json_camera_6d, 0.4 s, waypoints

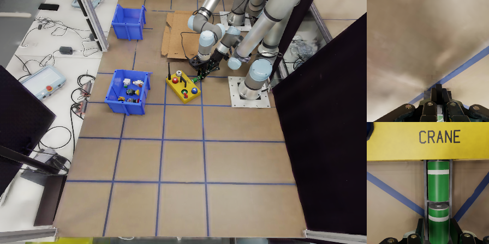R 117 -313 1279, -3 46 89, -58 -73 36, 36. L 158 -339 1299, -48 68 56, 60 72 -36, 9. Camera 1020, 3 -46 -89
{"right": {"position": [0.117, -0.313, 1.279], "rotation": [-0.813, 0.507, -0.288, -0.582, -0.728, 0.362], "gripper": 0.036}, "left": {"position": [0.158, -0.339, 1.299], "rotation": [0.642, -0.161, 0.750, 0.597, 0.718, -0.357], "gripper": 0.009}}

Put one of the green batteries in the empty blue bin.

{"right": {"position": [0.117, -0.313, 1.280], "rotation": [-0.813, 0.507, -0.288, -0.582, -0.728, 0.362], "gripper": 0.000}, "left": {"position": [0.158, -0.338, 1.299], "rotation": [0.642, -0.161, 0.749, 0.598, 0.718, -0.358], "gripper": 0.000}}
